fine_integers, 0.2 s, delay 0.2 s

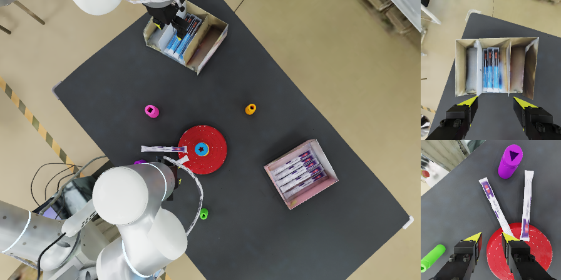R 475 7 75, 11 -8 -99, 59 81 0, 34. L 745 349 153, 0 0 -100, 33 -94 0, 59. Camera 601 -7 845, 3 4 -100, 77 -64 0
47475,725,7516,9400,28621,-577,3374,74507,34903,15268,30951,5241,15,5931

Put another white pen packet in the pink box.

45367,2973,6792,6307,29349,-501,3502,74511,34883,15267,30953,5246,12,6005
